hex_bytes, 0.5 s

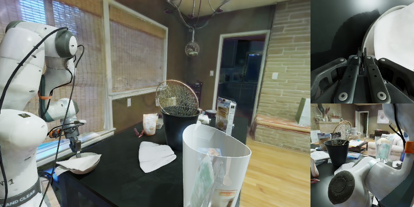R -439 495 793, 34 88 -32, 68 -47 -56, 6. Camera 547, 0 21 98, 100 -2 0

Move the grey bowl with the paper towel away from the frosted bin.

8017FC7FD808802802FFF
